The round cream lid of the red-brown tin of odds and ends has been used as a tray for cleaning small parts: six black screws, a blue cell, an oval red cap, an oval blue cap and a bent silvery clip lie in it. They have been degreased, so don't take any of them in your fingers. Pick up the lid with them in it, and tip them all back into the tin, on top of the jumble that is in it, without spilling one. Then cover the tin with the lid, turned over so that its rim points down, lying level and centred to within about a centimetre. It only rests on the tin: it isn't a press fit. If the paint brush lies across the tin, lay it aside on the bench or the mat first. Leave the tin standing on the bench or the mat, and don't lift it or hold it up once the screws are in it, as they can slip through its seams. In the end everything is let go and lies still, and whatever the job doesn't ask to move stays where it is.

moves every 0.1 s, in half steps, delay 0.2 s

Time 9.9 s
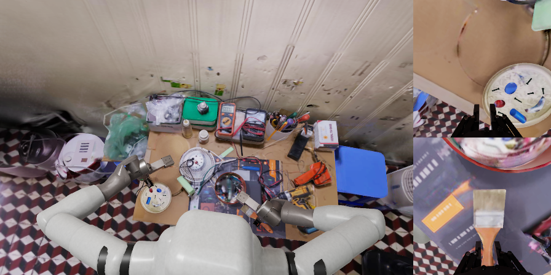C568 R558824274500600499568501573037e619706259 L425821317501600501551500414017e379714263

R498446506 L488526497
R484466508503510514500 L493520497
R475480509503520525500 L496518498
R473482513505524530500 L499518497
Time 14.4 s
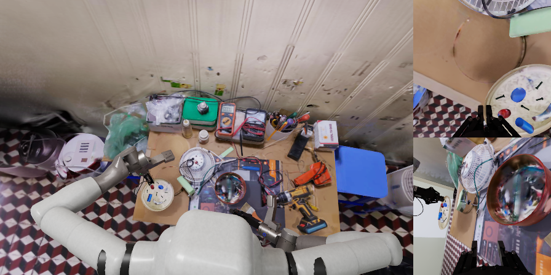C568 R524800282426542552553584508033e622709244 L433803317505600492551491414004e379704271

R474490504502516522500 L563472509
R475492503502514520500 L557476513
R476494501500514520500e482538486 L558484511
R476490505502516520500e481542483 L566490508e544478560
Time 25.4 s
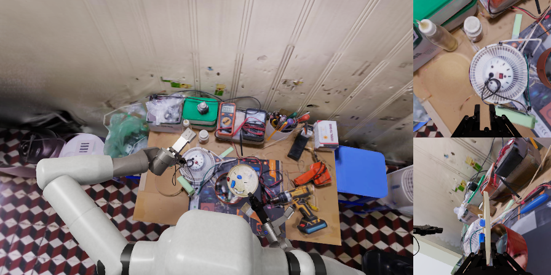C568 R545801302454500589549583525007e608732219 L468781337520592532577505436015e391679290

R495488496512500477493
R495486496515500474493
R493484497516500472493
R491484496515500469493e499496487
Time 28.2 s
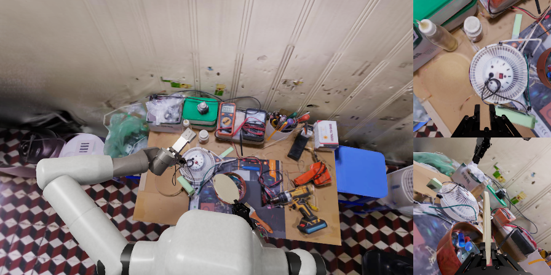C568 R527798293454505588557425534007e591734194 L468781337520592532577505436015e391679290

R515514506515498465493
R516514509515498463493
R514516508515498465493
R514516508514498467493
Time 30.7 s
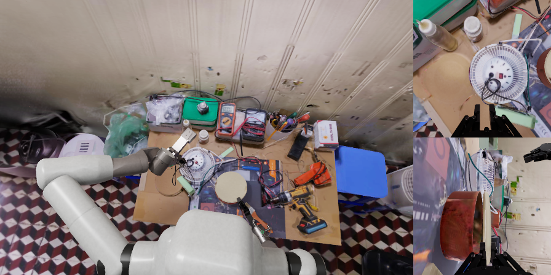C568 R532807297455512588494401511007e592736197 L468781337520592532577505436015e391679290

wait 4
R500502500486500492514
R501504498471500486511
R507496494468500484508
R508496490468500482500
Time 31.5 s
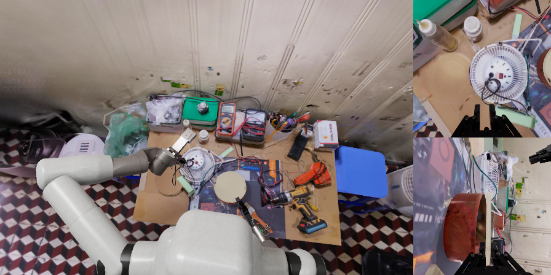C568 R532809296456527585488404524017e595733196 L468781337520592532577505436015e391679290

R510496487472500484500
R511496485473500487500
R516494476486500492500
R519488469
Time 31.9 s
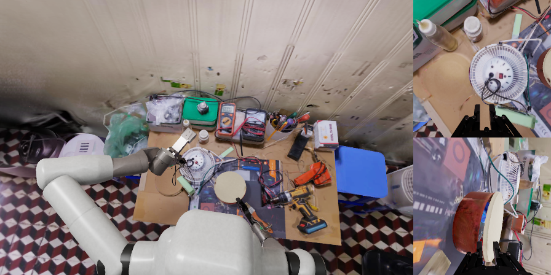C568 R533809293459548578478412542017e601726194 L468781337520592532577505436015e391679290

R528476449
R534454440
R521468459
R508492480
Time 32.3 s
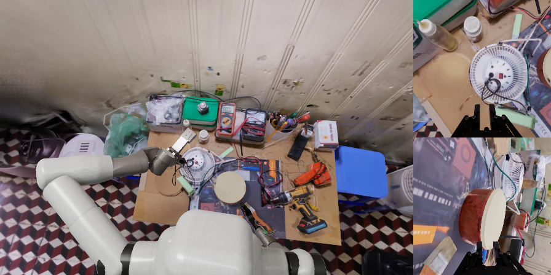C568 R538803285460548578478412542017e606719193 L468781337520592532577505436015e391679290

R503498497
R504498502
R504498502
R504500502
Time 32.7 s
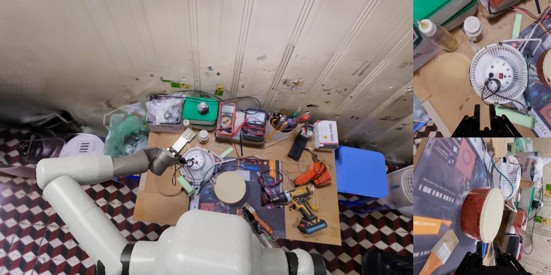C568 R538802283460548578477412543017e608715192 L468781337520592532577505436015e391679290

hold
hold
hold
hold
hold
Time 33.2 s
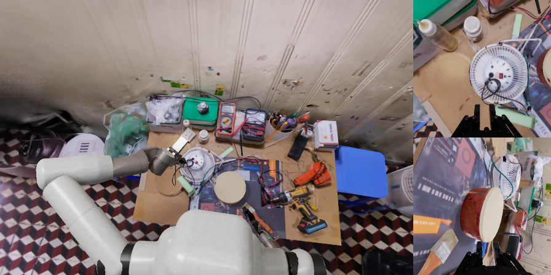C568 R539802284460548578478412543017e608715192 L468781337520592532577505436015e391679290

hold
hold
hold
hold
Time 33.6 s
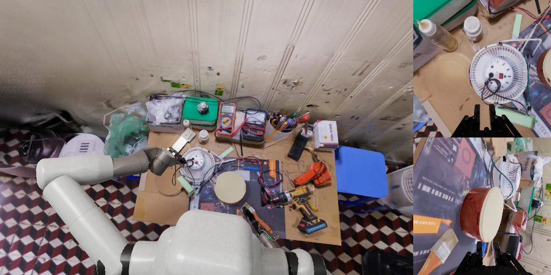C568 R539802284460548578478412543017e608715192 L468781337520592532577505436015e391679290

hold
hold
hold
hold
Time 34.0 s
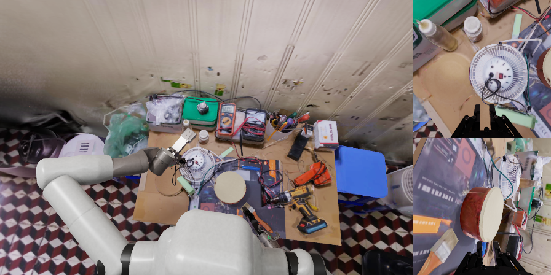C568 R539802284460548578478412543017e608715192 L468781337520592532577505436015e391679290

done
